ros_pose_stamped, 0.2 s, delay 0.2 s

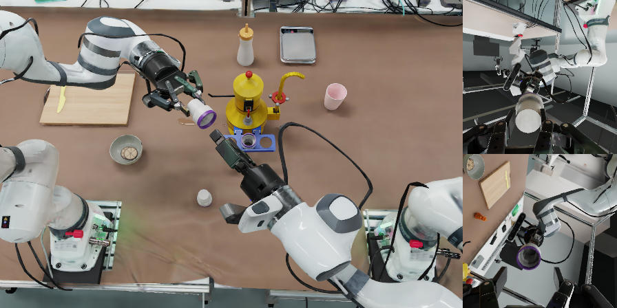R 83 53 481, 79 61 -7, -21 37 90, 69. L 177 122 464, -76 -64 8, 64 -77 -9, 37. Camera -285 17 1158, 44 2 -90, 3 -100 -1
right_pose: {position: {x: 0.0831, y: 0.0527, z: 0.4814}, orientation: {x: 0.171, y: 0.712, z: 0.533, w: 0.424}}
right_gripper: {position: 0.0687}
left_pose: {position: {x: 0.1768, y: 0.1219, z: 0.4645}, orientation: {x: 0.628, y: 0.261, z: -0.699, w: 0.221}}
left_gripper: {position: 0.0368}

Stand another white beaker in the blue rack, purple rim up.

right_pose: {position: {x: 0.0841, y: 0.0527, z: 0.4790}, orientation: {x: 0.171, y: 0.716, z: 0.531, w: 0.420}}
right_gripper: {position: 0.0693}
left_pose: {position: {x: 0.1737, y: 0.1250, z: 0.4727}, orientation: {x: 0.628, y: 0.254, z: -0.705, w: 0.211}}
left_gripper: {position: 0.0000}
